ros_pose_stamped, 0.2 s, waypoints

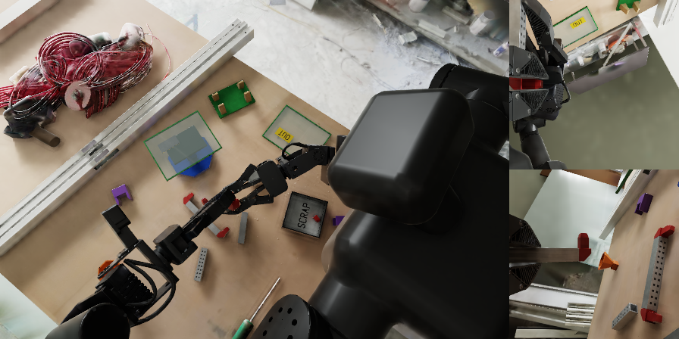R 276 132 203, 39 90 -17, -89 32 -33, 18. L 261 121 313, -8 -96 -27, -42 -22 88, 13. Camera 137 185 964, 17 -22 -96, -79 -62 0
right_pose: {position: {x: 0.2760, y: 0.1320, z: 0.2031}, orientation: {x: -0.525, y: 0.559, z: 0.256, w: 0.589}}
right_gripper: {position: 0.0180}
left_pose: {position: {x: 0.2613, y: 0.1214, z: 0.3131}, orientation: {x: 0.774, y: -0.194, z: 0.097, w: 0.595}}
left_gripper: {position: 0.0126}

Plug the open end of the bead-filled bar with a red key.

right_pose: {position: {x: 0.2760, y: 0.1320, z: 0.2031}, orientation: {x: -0.524, y: 0.558, z: 0.256, w: 0.590}}
right_gripper: {position: 0.0000}
left_pose: {position: {x: 0.2615, y: 0.1232, z: 0.3091}, orientation: {x: 0.768, y: -0.194, z: 0.092, w: 0.603}}
left_gripper: {position: 0.0000}
